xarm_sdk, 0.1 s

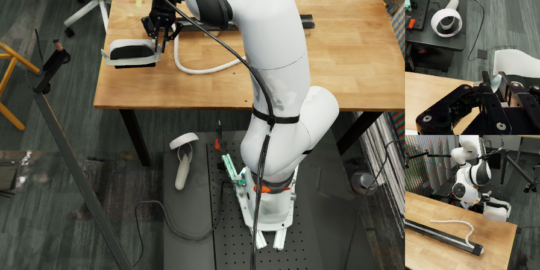R 326 -381 220, 14 72 -68, 97 5 26, 15. Camera 203 340 1027, -1 -45 -89, -100 1 1
arm.set_servo_cartesian([326.4, -380.7, 219.9, 159.3, -43.7, 107.6])
arm.set_gripper_position(153)

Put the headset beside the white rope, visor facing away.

arm.set_servo_cartesian([342.4, -392.8, 162.8, 161.1, -45.4, 104.2])
arm.set_gripper_position(5)
